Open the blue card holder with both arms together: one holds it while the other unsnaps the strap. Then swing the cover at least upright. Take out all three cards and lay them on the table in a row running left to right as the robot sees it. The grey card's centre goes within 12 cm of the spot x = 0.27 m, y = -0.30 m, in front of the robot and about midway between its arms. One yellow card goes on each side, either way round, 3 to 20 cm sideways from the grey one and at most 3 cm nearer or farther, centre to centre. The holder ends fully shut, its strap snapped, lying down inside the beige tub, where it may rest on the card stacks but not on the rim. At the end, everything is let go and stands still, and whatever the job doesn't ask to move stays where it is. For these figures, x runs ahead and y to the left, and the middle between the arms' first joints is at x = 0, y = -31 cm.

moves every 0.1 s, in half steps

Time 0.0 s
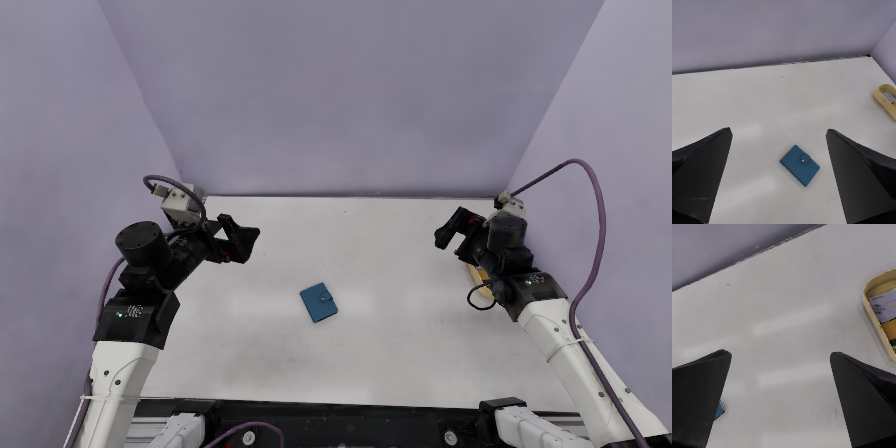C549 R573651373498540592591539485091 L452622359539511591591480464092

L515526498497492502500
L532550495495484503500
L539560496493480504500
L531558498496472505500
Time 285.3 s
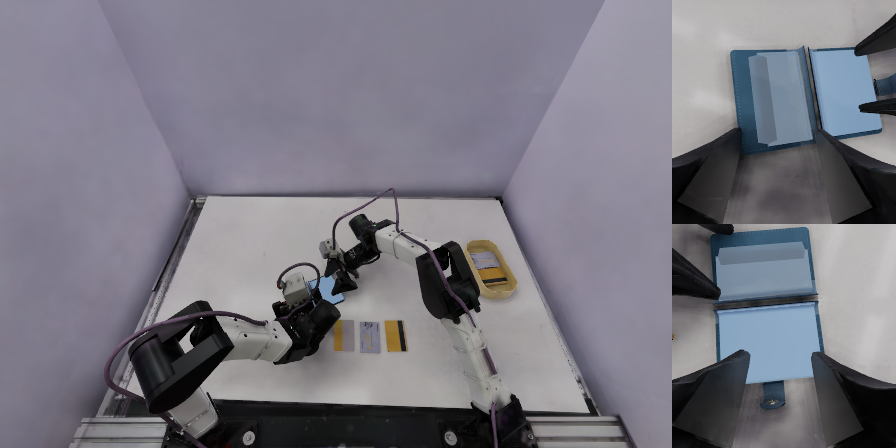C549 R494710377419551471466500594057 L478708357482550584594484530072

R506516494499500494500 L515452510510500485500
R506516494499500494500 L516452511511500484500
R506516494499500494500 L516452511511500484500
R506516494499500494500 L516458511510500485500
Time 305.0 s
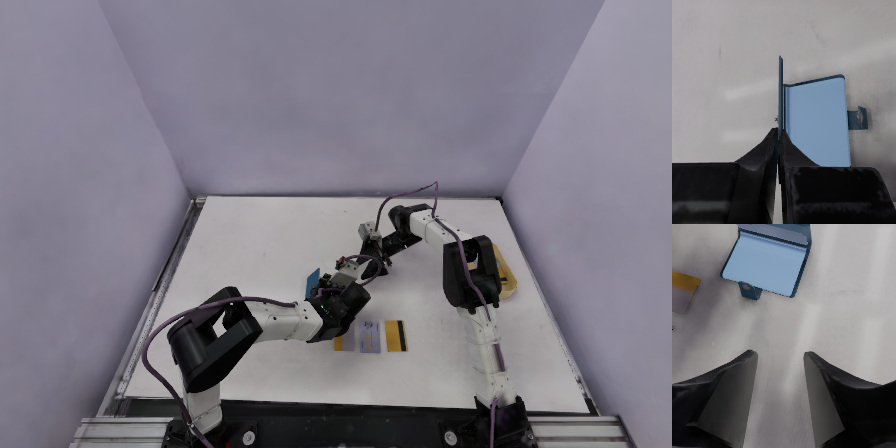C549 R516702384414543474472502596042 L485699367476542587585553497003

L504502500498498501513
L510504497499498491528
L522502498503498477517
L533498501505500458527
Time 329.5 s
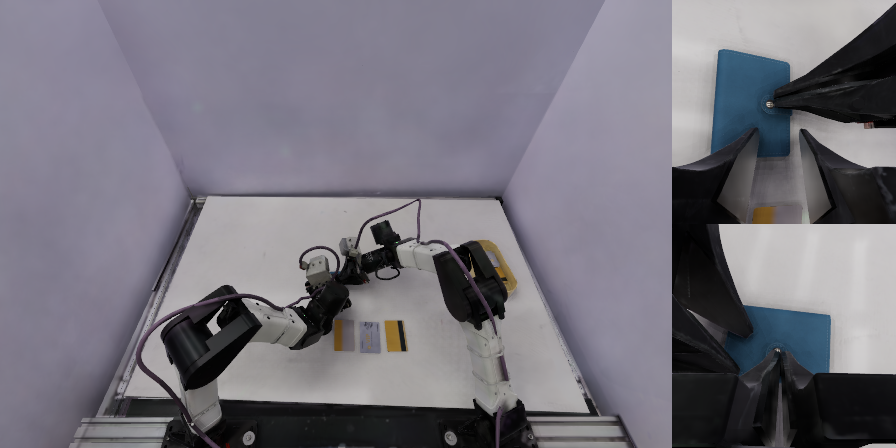C549 R500706377408536484482498598000 L501706369513546588592461507041

R492386514526500513500 L495510496
R491388512524498514500 L498496497498500501500
R491394508523496515500 L502484499501500497500
R491408508520496514500 L503466501505500492500
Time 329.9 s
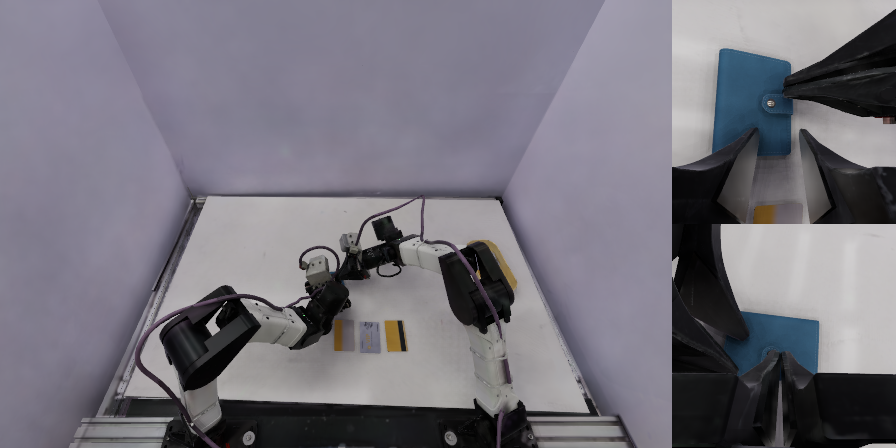C549 R500701378408537487484493598000 L501705369513547587592462507041

R490418506517496513500 L508448505510500489500
R490422506517496513500 L511430510512500486500
R490420506517496513500 L518414515517500481500
R495416515509498507500 L522408522519498477500
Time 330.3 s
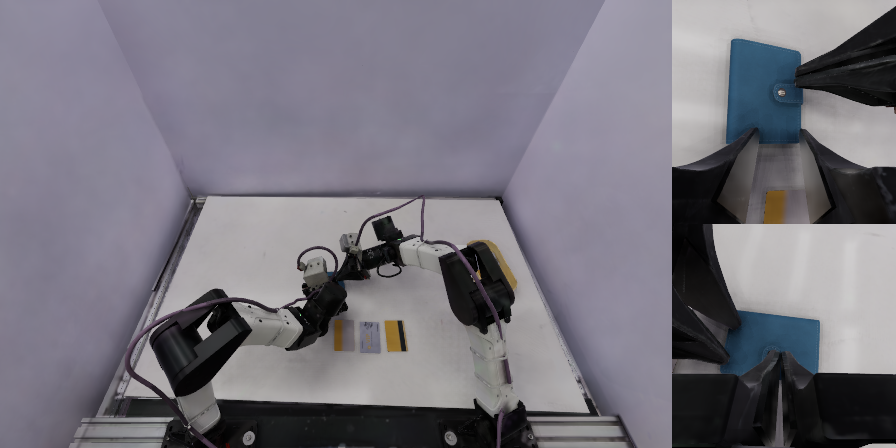C549 R500701378408537487484494598000 L498706366512551585594466508041

R499410522500500500500 L527402526524498474500
R503408528491502493500 L534394534527498470500
R508416533486504488500 L536388537530498468500
R522442526485504490500 L539380539533498465500
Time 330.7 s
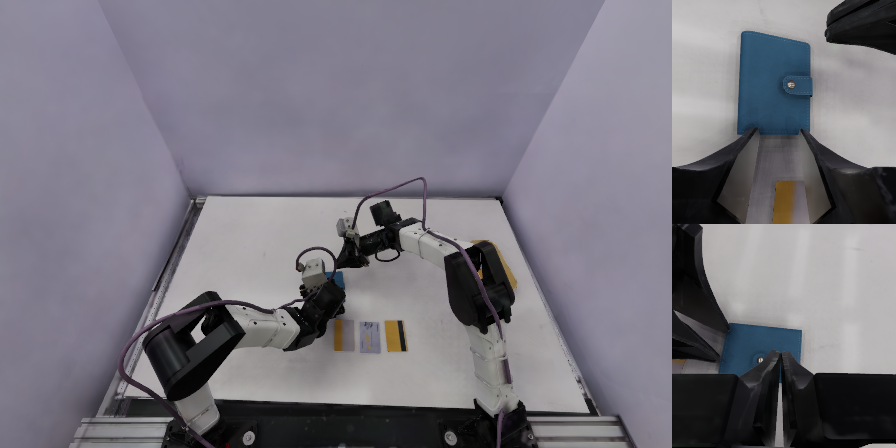C549 R499690382409540488485496599000 L496706364511554583595468508041

R534474515486502492500 L543374542534496464500
R539494507488500495500 L545370545536496463500
R538490513 L546372547536496463500
R527476519 L546376547536496463500
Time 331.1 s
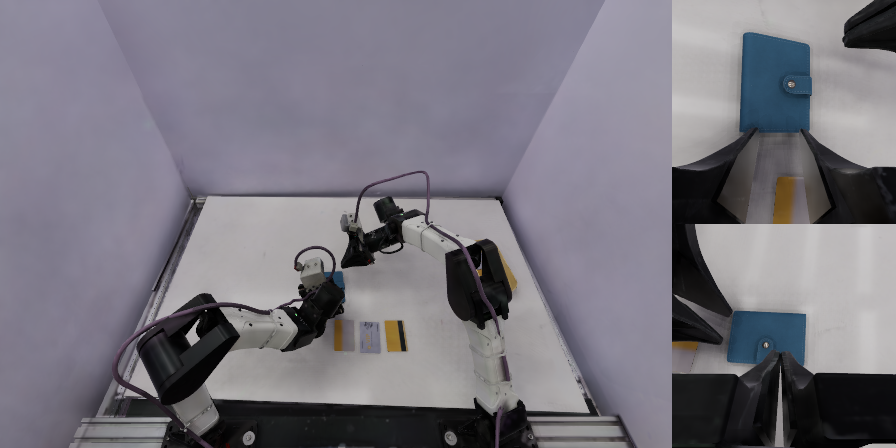C549 R504692383411543485487506599000 L496704363511554584594468508041

R520466518508496505500 L547378549536496463500
R516464516509496507500 L547380549536496463500
R518466515507496508500 L547380549536496463500
R518468515507496508500 L547380549536496463500
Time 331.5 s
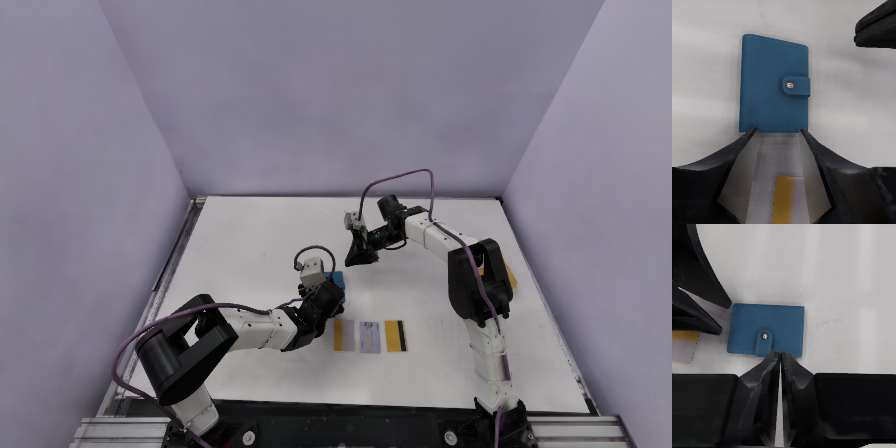C549 R507692384412544485486506599000 L496703364512553584594467508041

R514468515507496508500 L546384547534496464500
R506468515508496509500 L544396546532496467500
R502468511508496509500 L538416540528496472500
R499468510506496510500 L528440532522498478500
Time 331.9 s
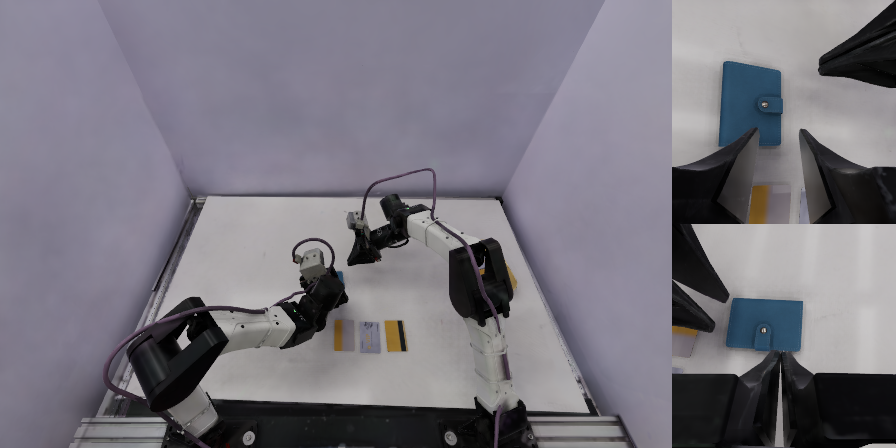C549 R508692384412545485486505599000 L500694367515545588591459506041

R499468510506498510500 L519460521516498484500
R499468510506498510500 L515472514511500487500
R497468511505498509500 L512478512508500490500
R495472508505498509500 L509486507505500492500
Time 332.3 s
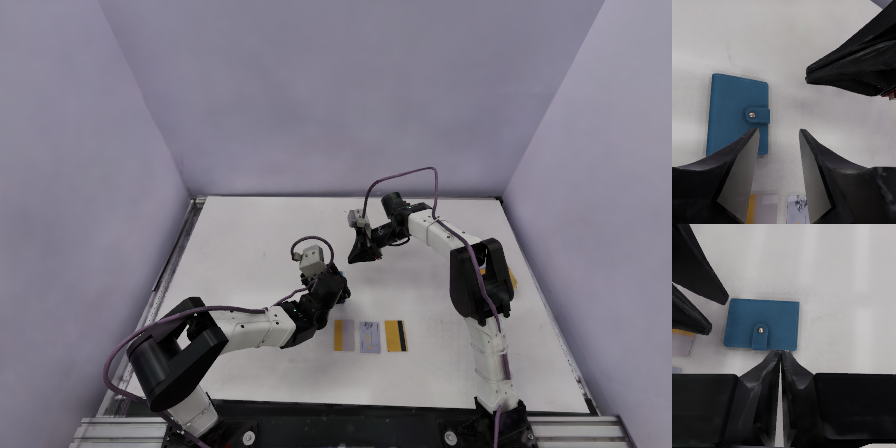C549 R508690386411544486486503599000 L501690369516539590589454504041

R495478503502498508500 L506492503
R497494495
R500500496
L500504500
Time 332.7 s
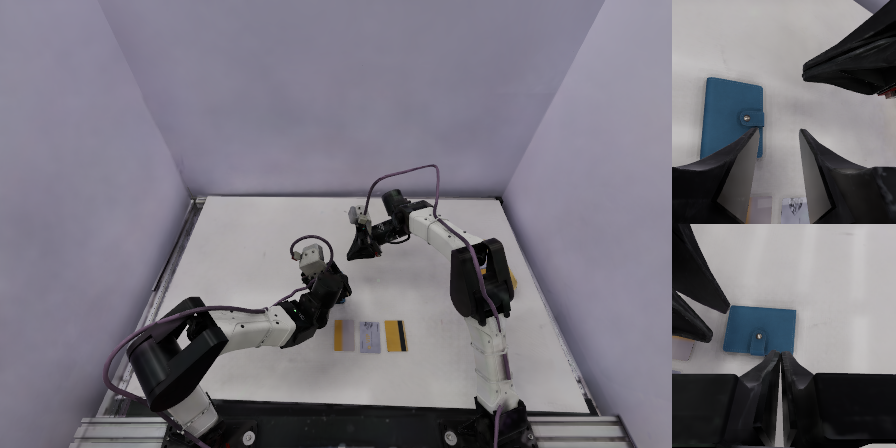C549 R508687386410541486485502599000 L502689370517538591588452504041

L499506498
R502504499 L499506498
R502504499 L499506498
R501504497 L499504498
R501504497 L499506498
L499506498
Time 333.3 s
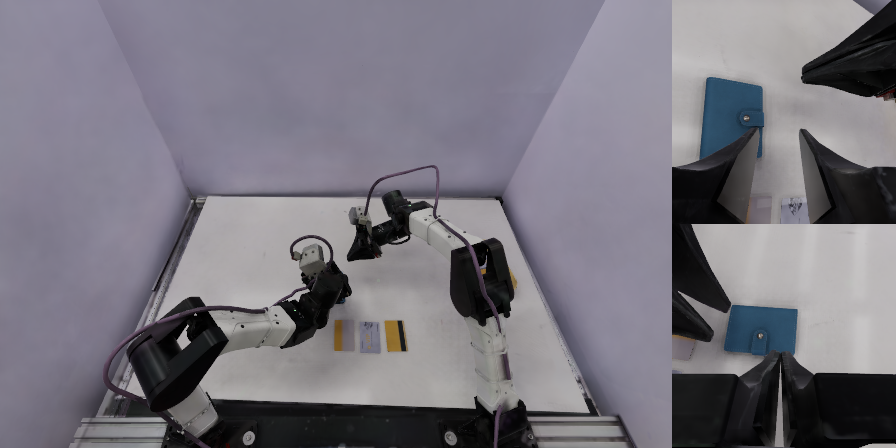C549 R508688385410541485485503599000 L502689370517538591588452504041

L499504498
R499496503 L499506498
R501496502 L499506498
L499504498
L499506498
L477496488498500508500
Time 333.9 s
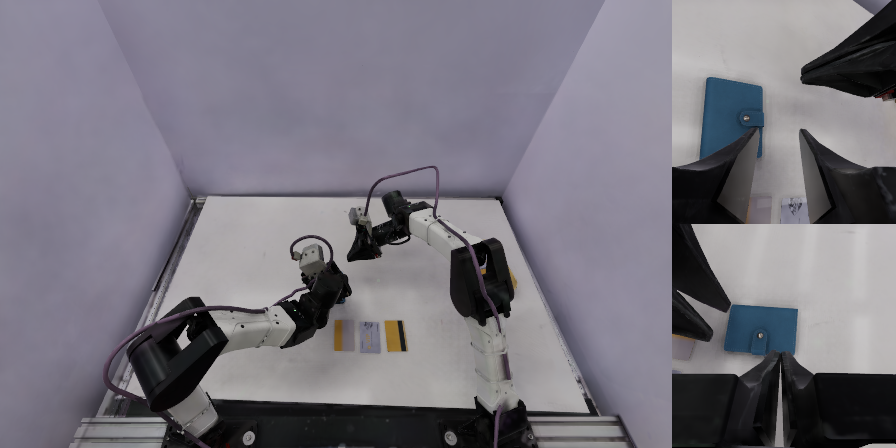C549 R508688385410541485485503599000 L502689370517538591588452504041

L456488477496500516500
R494494494499514494514 L431482466494500522500
R488494488495530491509 L415482457493500527500
R484492484493544488514 L400502452490500534500
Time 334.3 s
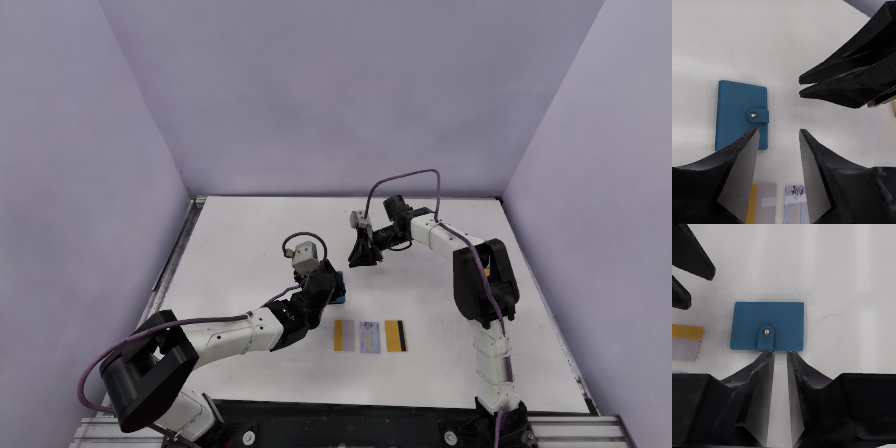C549 R509691382410543489492509599011 L497682366516538591589454503041

R475476496499552487505 L389524454487500540500
R464470505502556487512 L384540452486500543500
R461478509502560487509 L384542452486500543500
R475488517501548490506 L415538462487502533500
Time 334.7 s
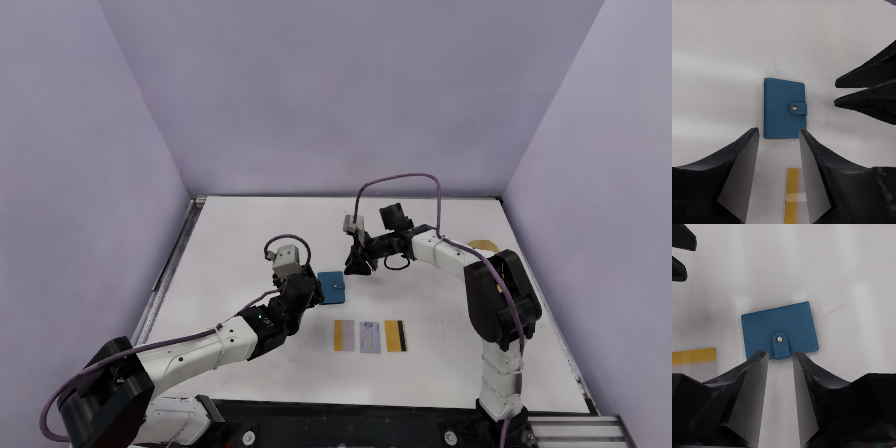C549 R506689378413549506514511598022 L483681361510542590594466505041

R479494519499550491509 L418536463487502533500
R481496518499554491508 L414538460485502534500
R480500505497558488513 L399544455485502537500
R474496499499560487508 L395540453485502537500
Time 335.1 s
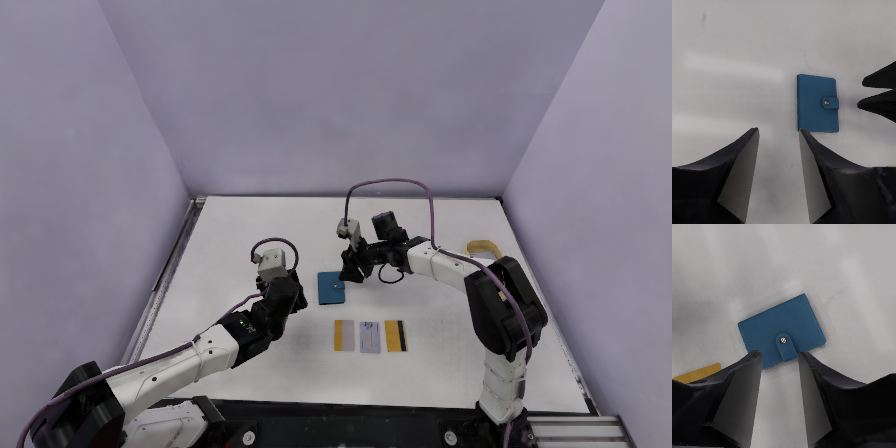C549 R503692376420556521534514593035 L471681357504544590597477508041

R473492505500564488514 L405542456485504537500
R480496509500566488509 L415546457481506539500
R486502511499568487514 L426548460481506539500
R487506510499570487508 L434548462479506540500
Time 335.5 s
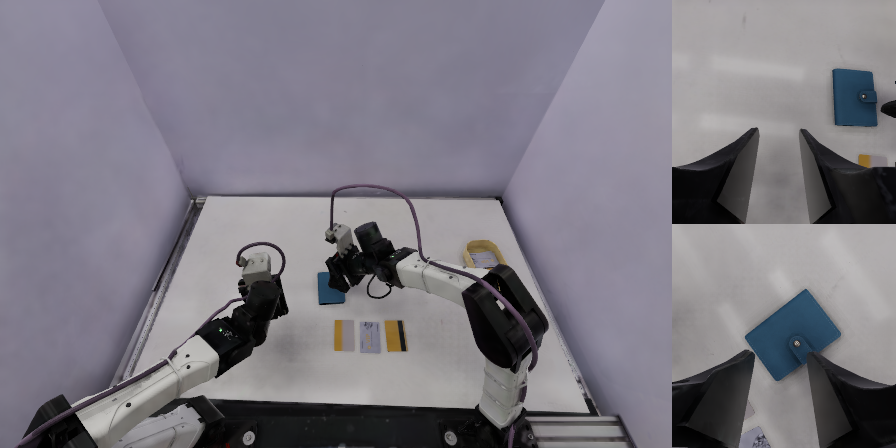C549 R499694373432564537557514581050 L460682354497547588599489509041

R490508511500570488514 L454546469483506531500
R493510509499570487509 L467542475484504524500
R500516512499570487514 L475540482487504517500
R504520511496570486508 L479536484489502513500
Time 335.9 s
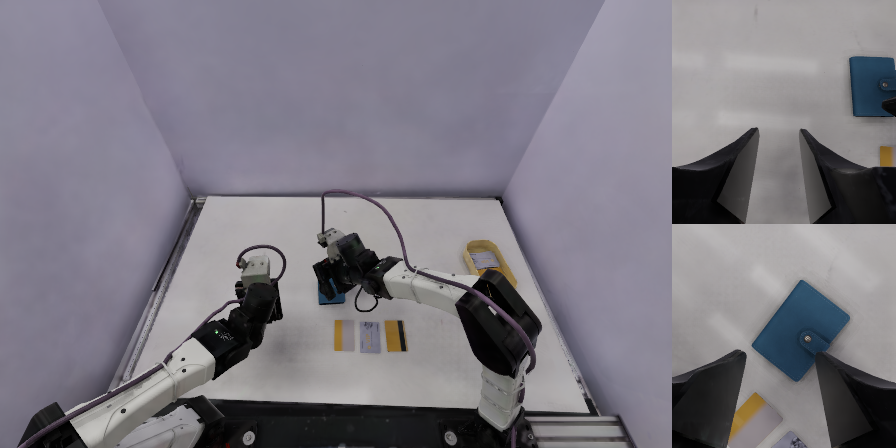C549 R497697370448569550577512563066 L457683352495549587600496508041

R503522517495570484513 L483532487491502512500
R502524520497570483508 L485532486492502510500
R505520520499554487506 L486526488493502509500
R512520516501554486509 L491516493496500505500
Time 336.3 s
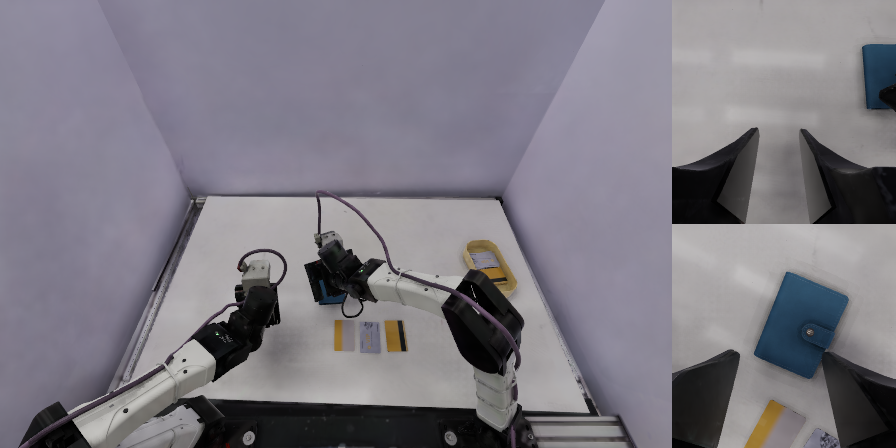C549 R496700370465574558590509542077 L455687350493552585600501507041

R515518517500554484509 L496504498
R508512518502546487506
R506514515501548486508
R512516509499554482508
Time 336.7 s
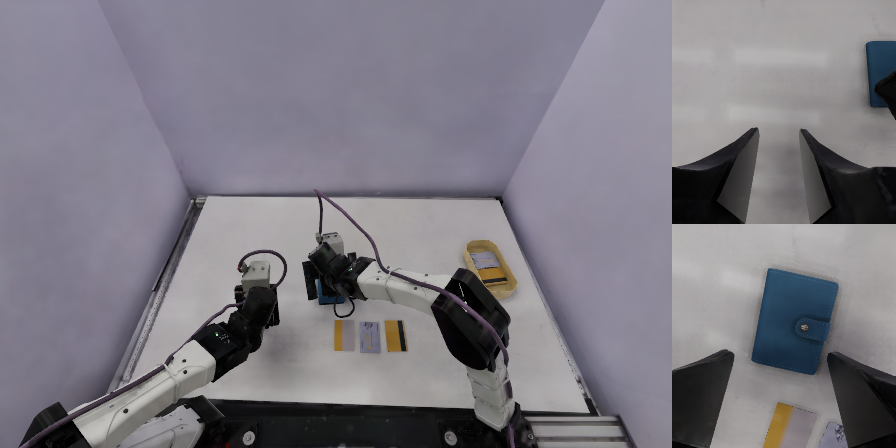C549 R496702371477577560596507527086 L455687350493552585600502507041

R510516513502546483506
R511518510504532486500
R519516505506520487500
R517508509507514489500
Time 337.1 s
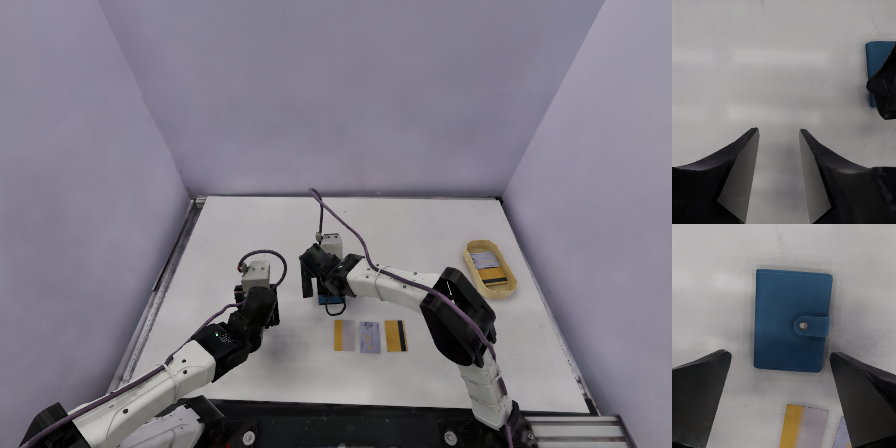C549 R496703371489579560599505513091 L455687350493552585600502507041

R513506511508512490500
R511506510507510489500
R511506510508510490500
R511506510508510490500
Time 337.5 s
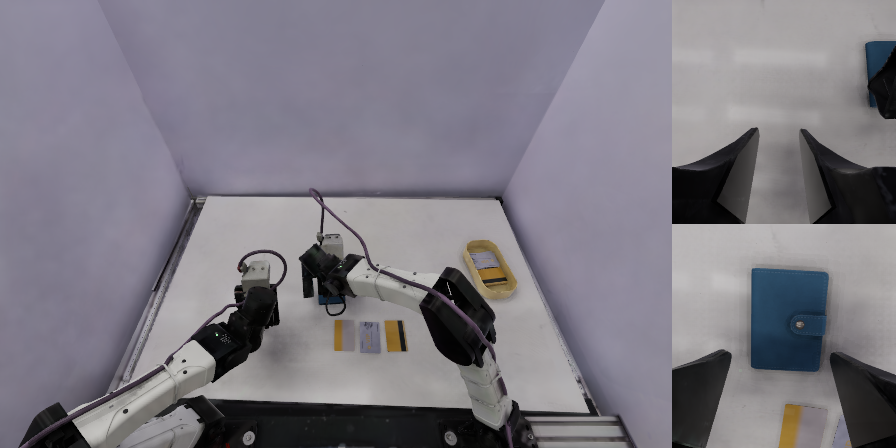C549 R497704371491579560599504511091 L455687350493552585600502507041

R507504512508508490500
R503502510508506493500
R501496509507504496500
R499492505
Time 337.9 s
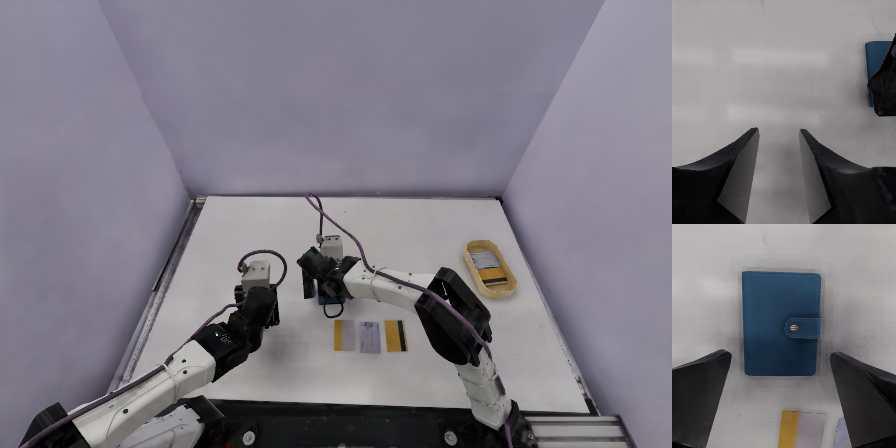C549 R498705372496578562600499508091 L455687350493552585600502507041

R499490505
R498492504
R498496501
R497496499
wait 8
R495500496
R491504493
R491508493
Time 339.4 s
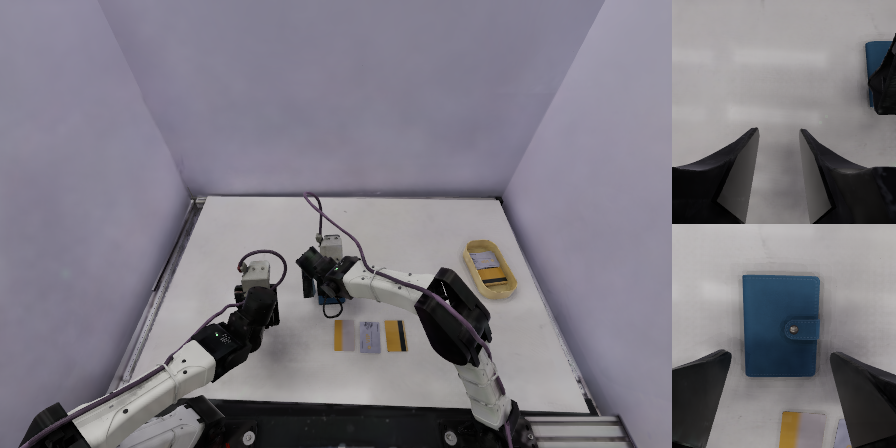C549 R497704372496577563600499508091 L455687350493552585600502507041

R494512494
R497518499
R502524499
R503526498
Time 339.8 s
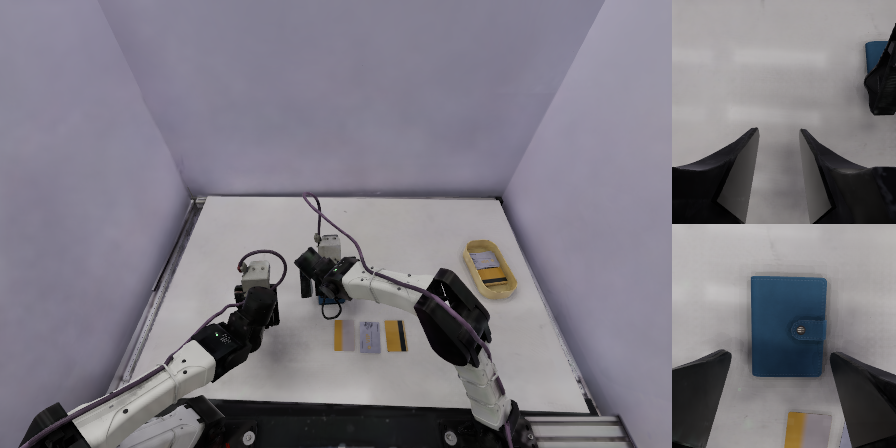C549 R496704372494576565600501508091 L455687350493552585600502507041

R507532496
R510538494495500496500
R510542494494500494500
R512544493494500494500
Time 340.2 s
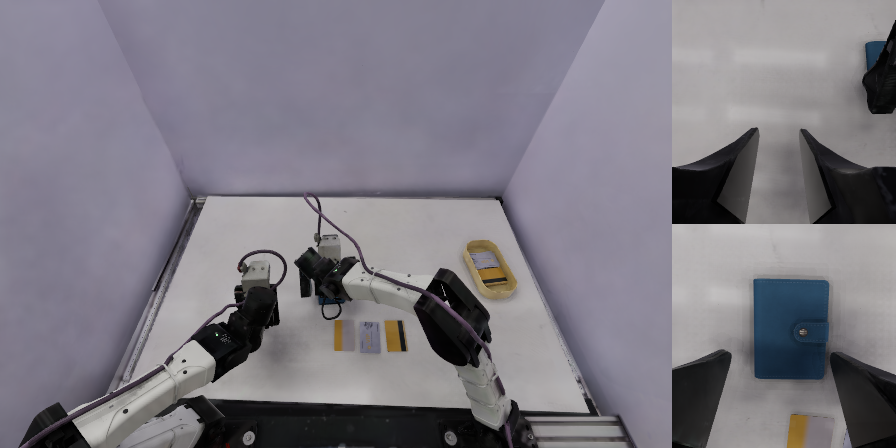C549 R495704372493576565600502508091 L455687350493552585600502507041

R512546493494500494500
R512548493494500494500
R514548492493500492500
R512544493493500492500
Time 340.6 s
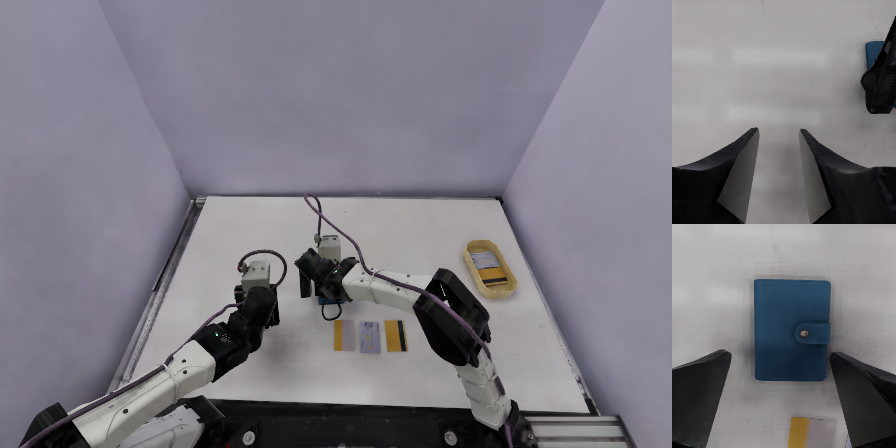C549 R495705373493575565600502508091 L455687350493552585600502507041

R514542492493500492500
R514540492494500494500
R514540492494500494500
R512536493494500494500
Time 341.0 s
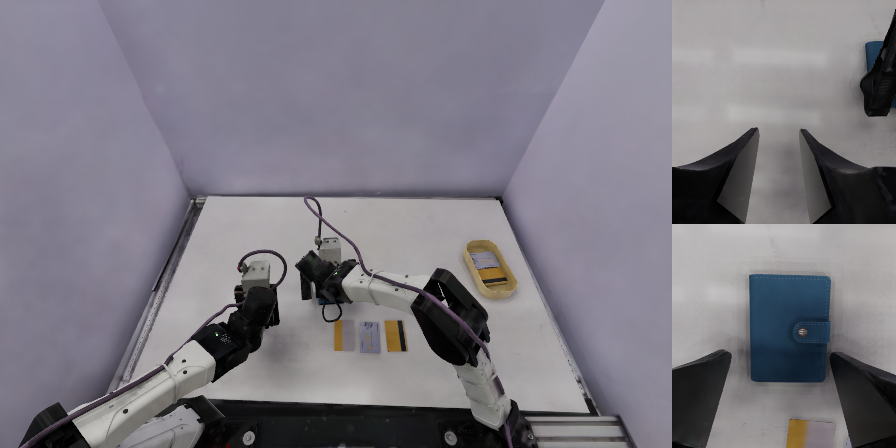C549 R496707372494576565600501508091 L455687350493552585600502507041

R509526495495500496500
R503510498
hold
R499494503
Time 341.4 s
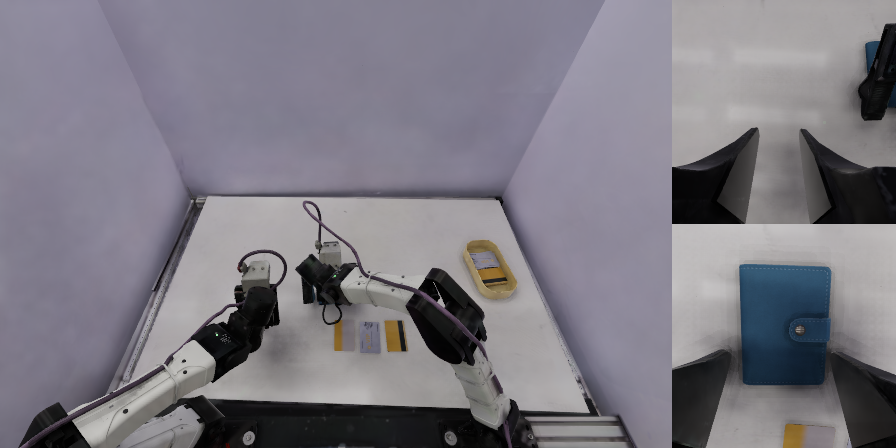C549 R497711371496578563600499508091 L455687350493552585600502507041

R499494503
R498494501
R497494499
R497494499
R498494501
R498494501
R498494501
R498494501
R498494501500500500469
R500494500500500500469
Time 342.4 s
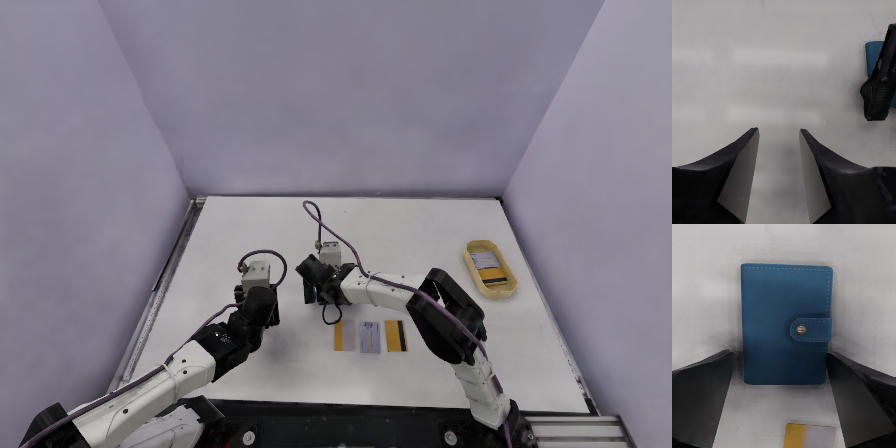C549 R497711371495578563600499508079 L455687350493552585600502507041

R498494501500500500478
R500494500500500500486
R498494501500500500486
R498494501500500500486
R500496500
R499496503
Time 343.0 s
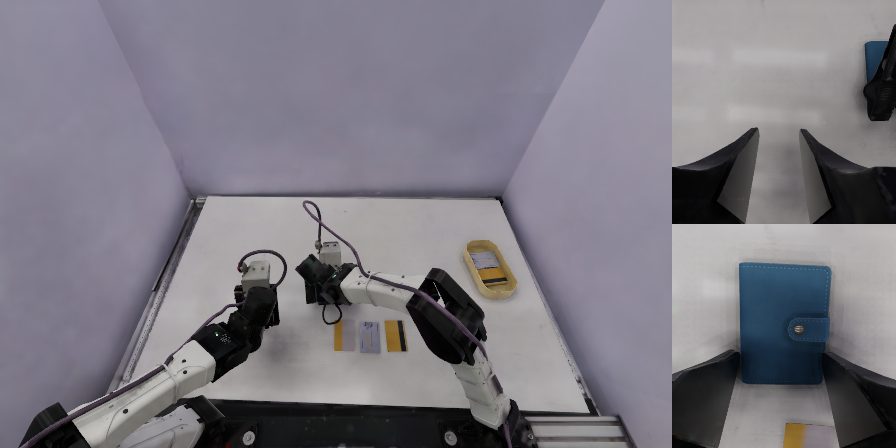C549 R497711371495578563600499508075 L455687350493552585600502507041

R499496503
R499496503
R498496501
R497496502
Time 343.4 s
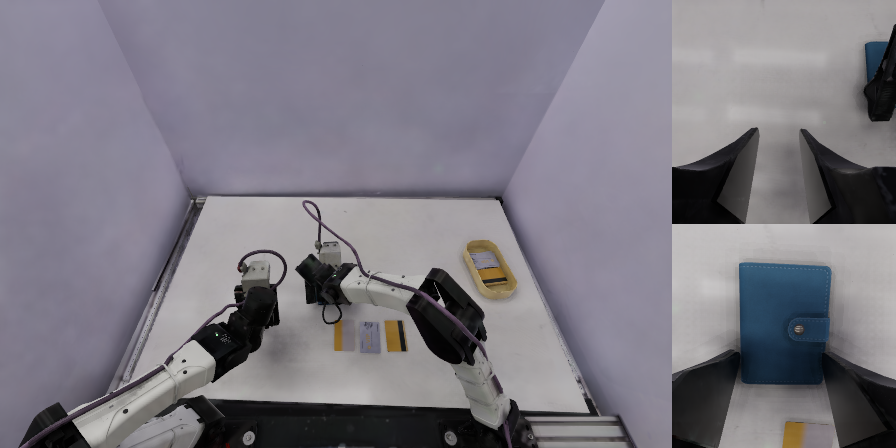C549 R497711371496578562600499508075 L455687350493552585600502507041

R497496502
R498496504
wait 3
R496486505504500502490
R493474509506500506490
R490454511511500510490
R488436512513500513490
R487412513516500519490
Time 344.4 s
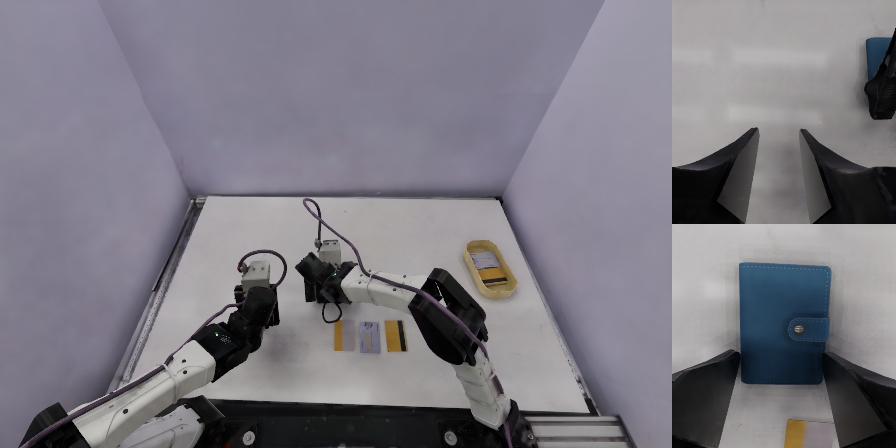C549 R496709371495577563600500508075 L455687350493552585600502507041

R488396514518500519490
R520394518514500515490
R553400520510500508490
R581422520
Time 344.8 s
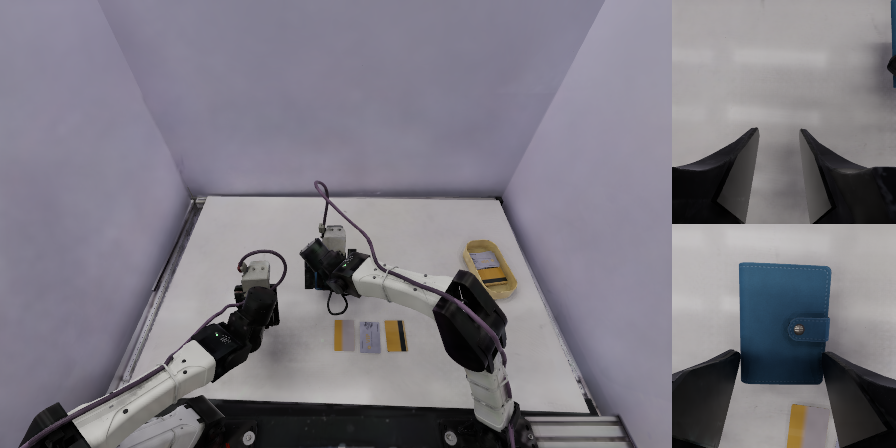C549 R497692374488571569599510508075 L455687350493552585600502507041

R602448516
R597480503495496491490
R592502495492492491490
R589508494492490491490
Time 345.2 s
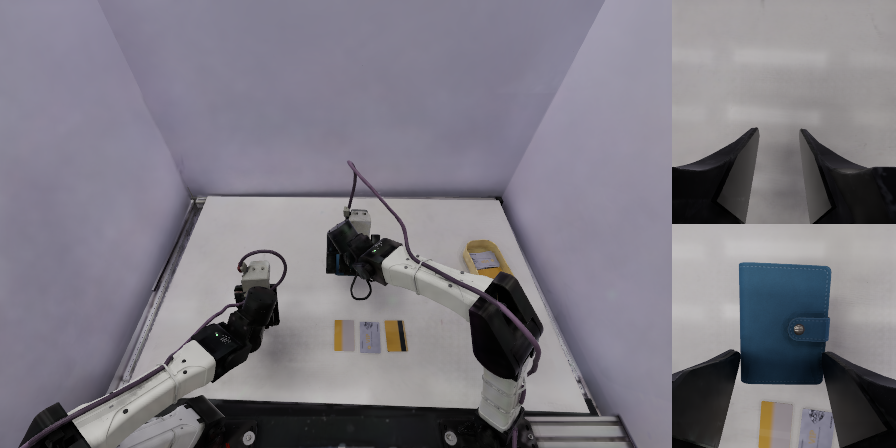C549 R512684378489571570599510506075 L455687350493552585600502507041

R588508492492490491490
R591498500496492493490
R589496501497492495490
R589502497497490495490
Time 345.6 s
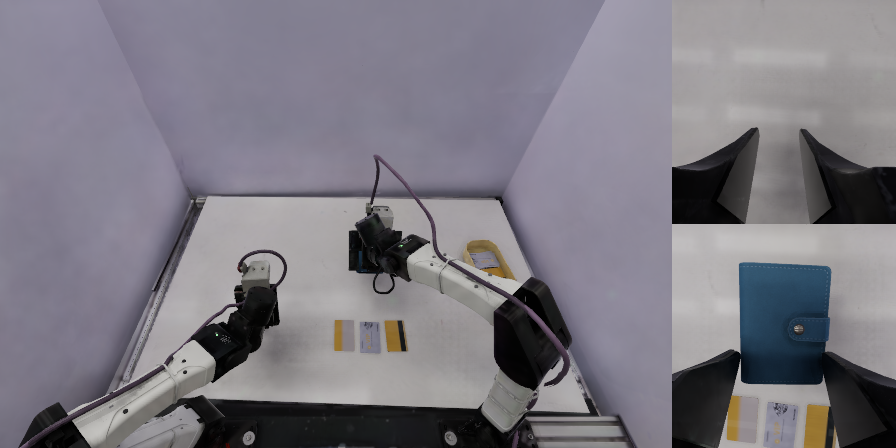C549 R526682379490573568600508506075 L455687350493552585600502507041

R590506498497490495490
R588506499497490495490
R587506502498490497490
R587508502498490497490
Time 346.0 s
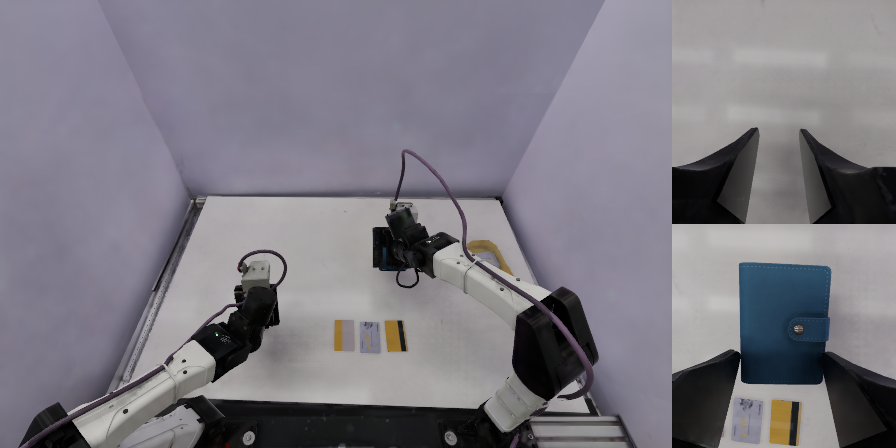C549 R541681380491574567600507505075 L455687350493552585600502507041

R587510502498488497490
R585510503500488496490
R556512500501488497490
R556512500501488497490
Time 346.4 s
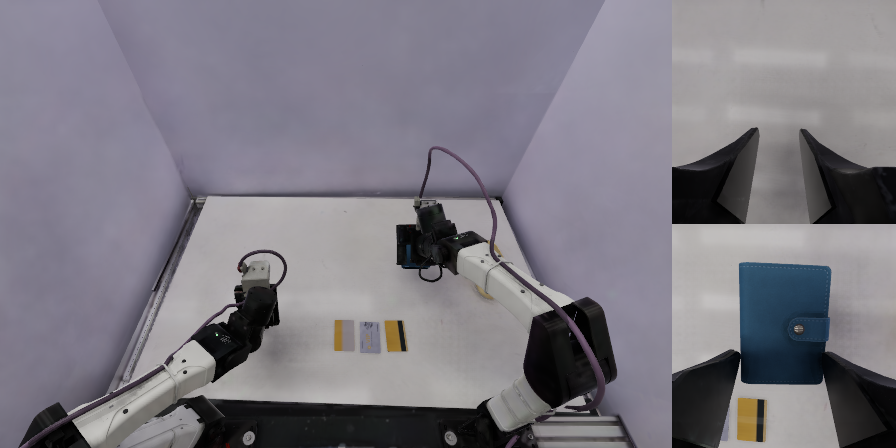C549 R555681381493575566600506504075 L455687350493552585600502507041

R559512502502488499490
R575512505500488500490
R561512506502490499490
R559512505502490499490
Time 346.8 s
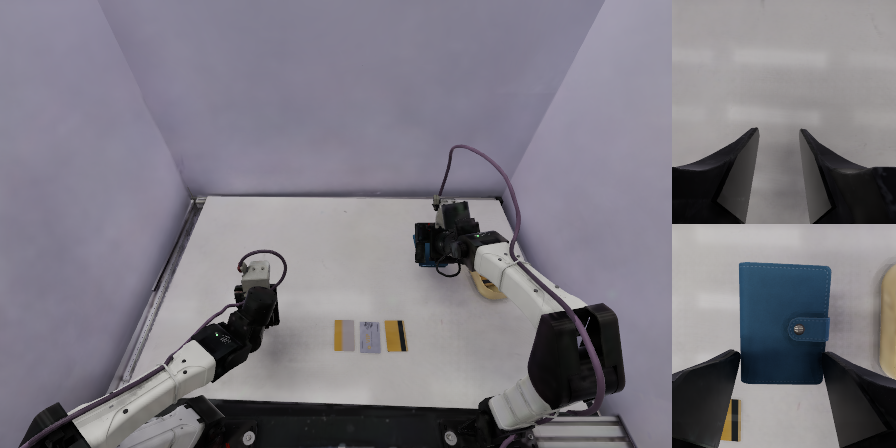C549 R568681383493575565600505504075 L455687350493552585600502507041

R557516501501488497490
R571516502501486497490
R557514501502490499490
R558518500501490497490
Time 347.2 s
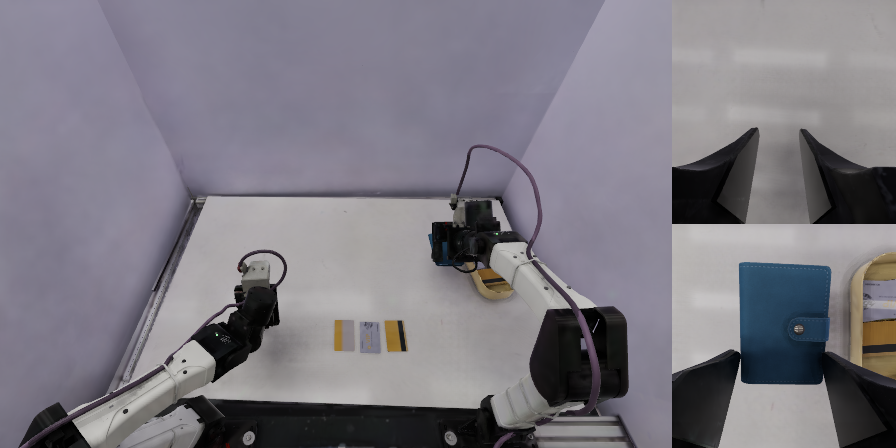C549 R579682384494576565600504504075 L455687350493552585600502507041

R557520501499488498490
R565522504500486500490
R580526506499488498490
R581532508497488499490
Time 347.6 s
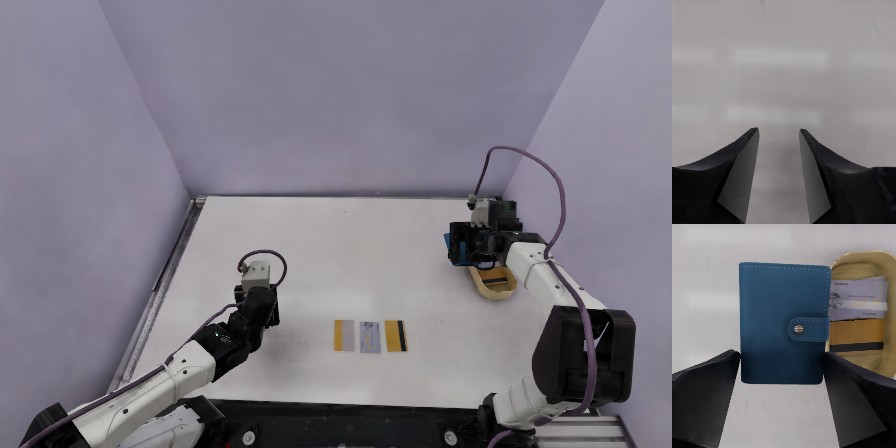C549 R591682383494576565600504505075 L455687350493552585600502507041

R563534509497486499490
R564532514497486499490
R563526516500486500490
R555518519502486499490
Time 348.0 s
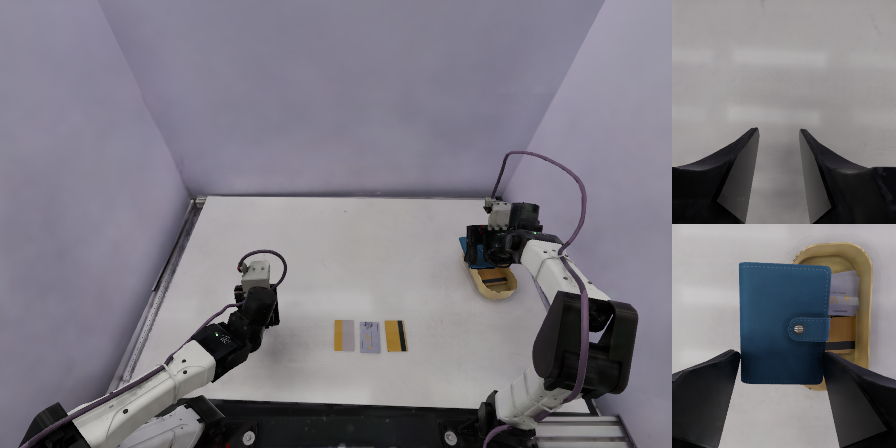C549 R603686384494577564600503505075 L455687350493552585600502507041

R548522514500486500490
R537526511500486500490
R530526512500486500490
R527526510499488503490
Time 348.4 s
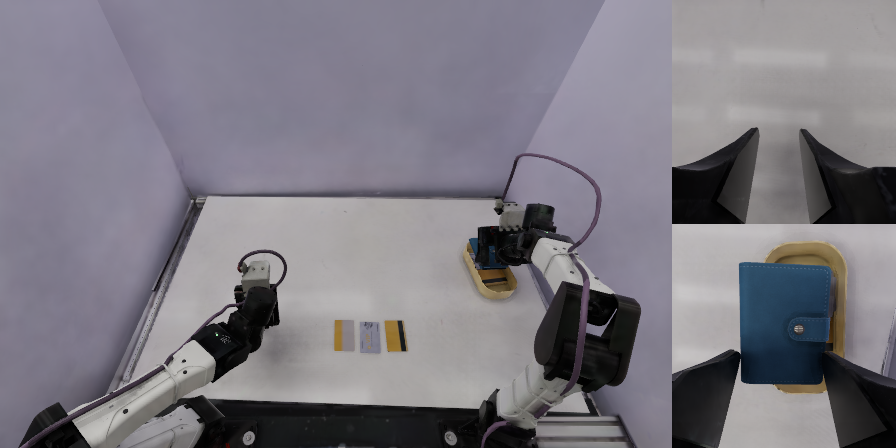C549 R611688385494577563600502507075 L455687350493552585600502507041

R520524511501490502490
R513522511501490502490
R510522508501490502490
R509522511501490502490
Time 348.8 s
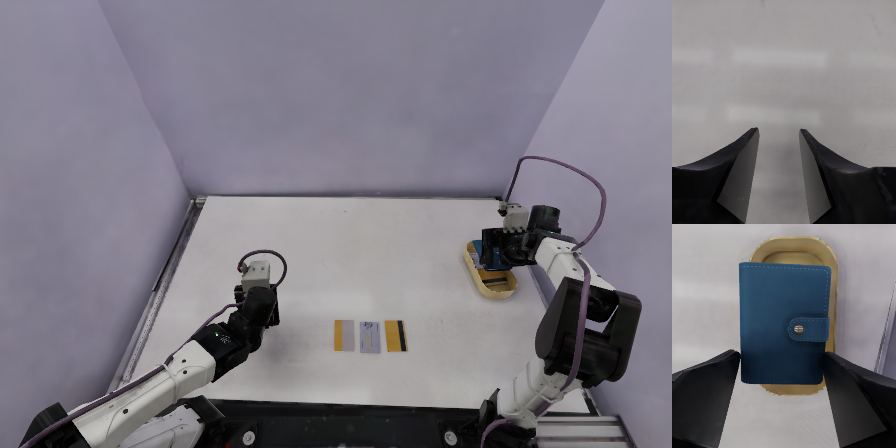C549 R614690385494578562600502508075 L455687350493552585600502507041

R512524512501492502490
R513522513503492501490
R508518514504492502490
R504512514504492502490
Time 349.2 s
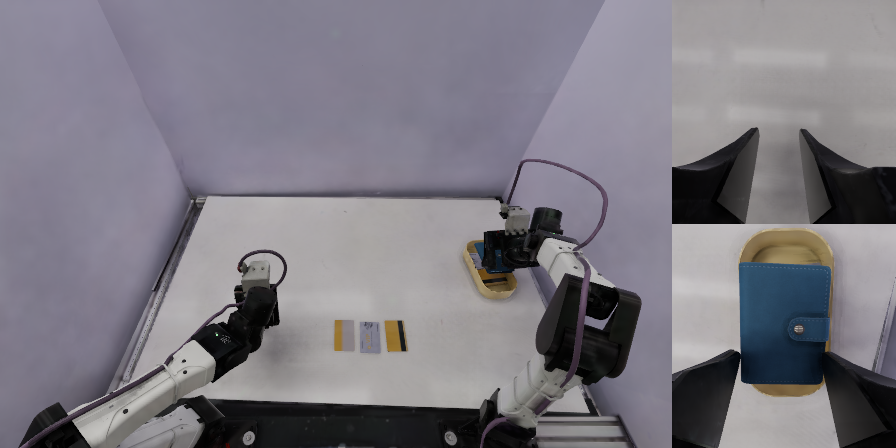C549 R616692384494579561600502509075 L455687350493552585600502507041

R502510515505492501490
R500508516505492501490
R497508515505494501490
R499508514504494502490
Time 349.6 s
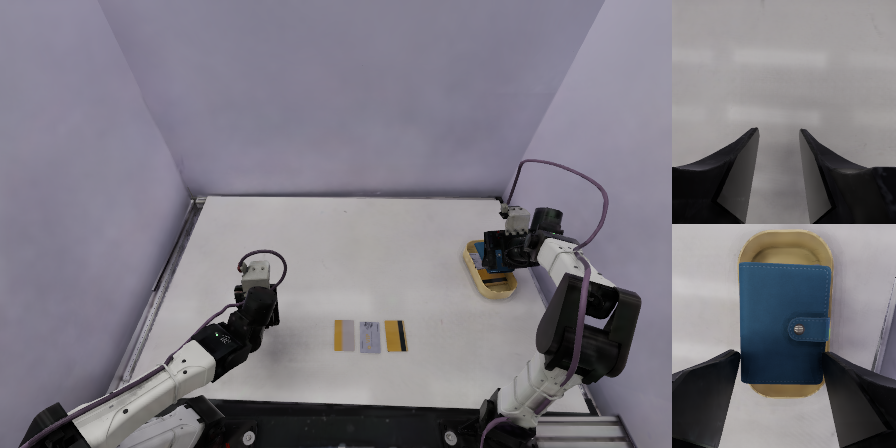C549 R616692385493579561600501510075 L455687350493552585600502507041

R498508513504494502490
R498506508
R500500504
R499496503
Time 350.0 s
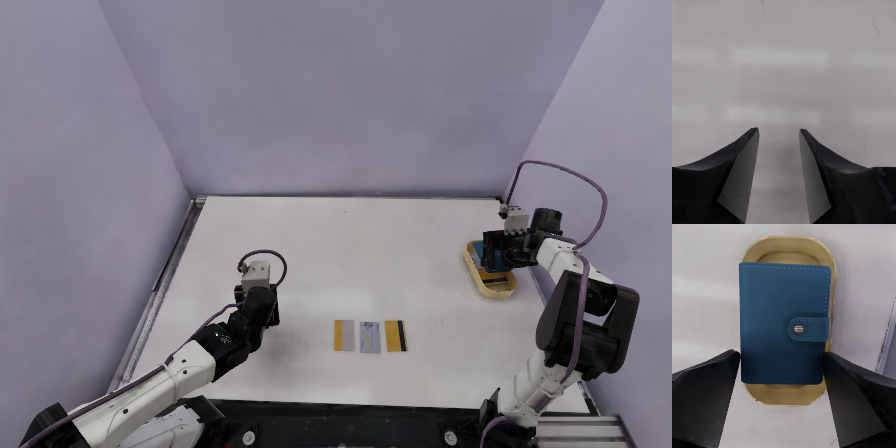C549 R616693386491578562599502512075 L455687350493552585600502507041

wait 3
R502506499497502499490
R504514500495502499490
R504514500495502499490
R504518500493502500490
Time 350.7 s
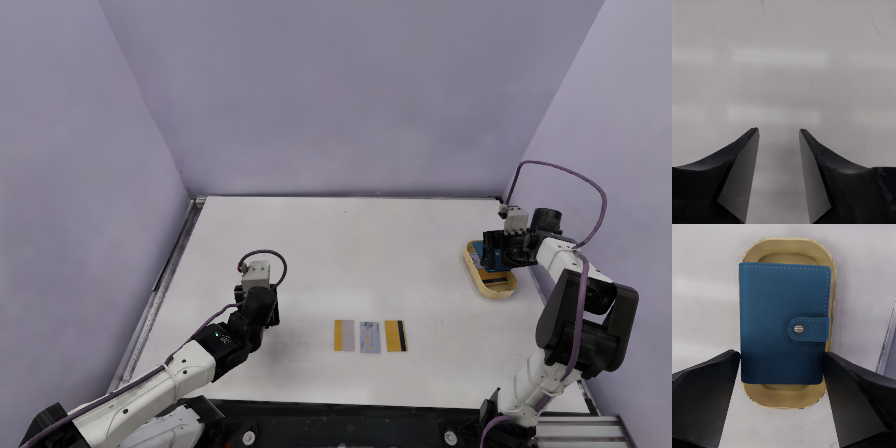C549 R616694387490578562599503512075 L455687350493552585600502507041

R505522497492502498490
R505520497492504498490
R504524495489504497490
R504524495488504495490
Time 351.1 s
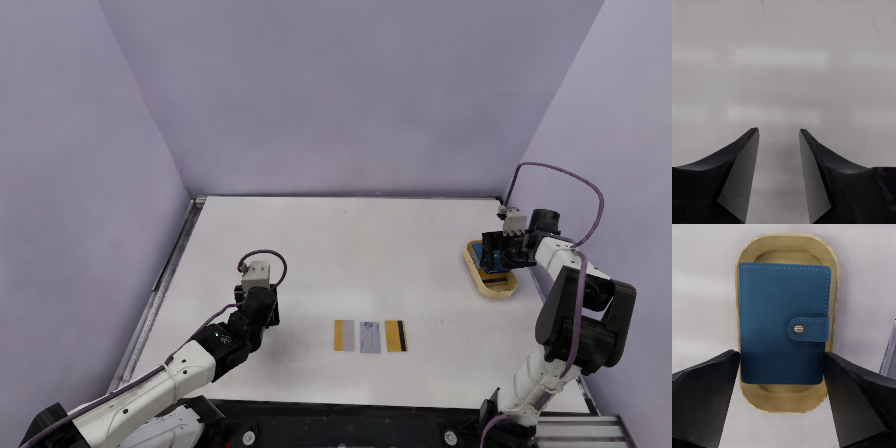C549 R616696387490579561599503512075 L455687350493552585600502507041

R504518495489504497490
R504516491491504496490
R503512489492504498490
R502510487492504498490
